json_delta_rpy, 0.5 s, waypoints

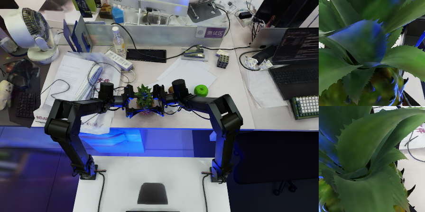R 336 36 84, 1 95 -32, 100 -1 -1, 77. L 333 74 83, 15 -94 -32, -99 -17 3, 76. Camera -111 -12 911, 46 -1 -89, 1 -100 2

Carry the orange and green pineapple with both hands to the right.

{"right": {"position": {"x": -23.8, "y": -29.1, "z": 39.8}, "rotation": {"roll": 0.1, "pitch": 0.0, "yaw": -2.6}, "grip": 0.41}, "left": {"position": {"x": -20.4, "y": -29.0, "z": 40.1}, "rotation": {"roll": 0.3, "pitch": -0.2, "yaw": -2.7}, "grip": 0.40}}
